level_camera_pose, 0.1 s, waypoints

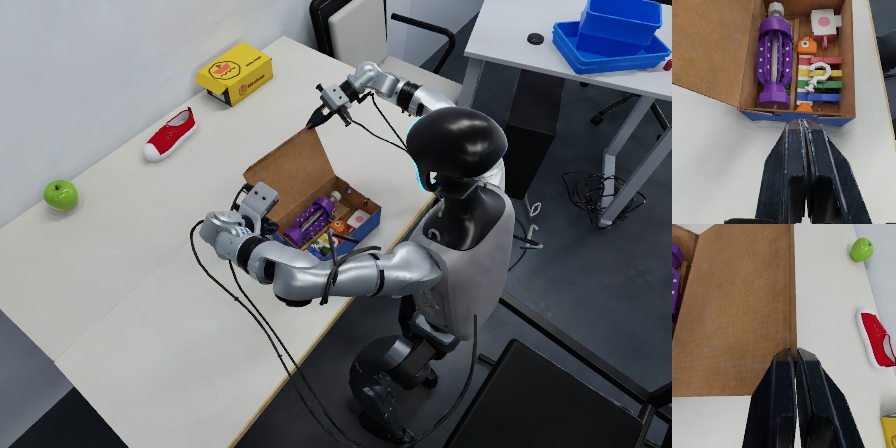R -58 745 835, -76 54 -37, -64 -50 59, 2. L -123 767 554, 45 71 54, 78 -1 -63, 0. Camera 958, 0 81 59, 100 0 0
R485686459424554463436450559002 L469692389545571554578499437000

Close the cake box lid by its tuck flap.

R489685449417543464445430546000 L469692389546571554577499436000
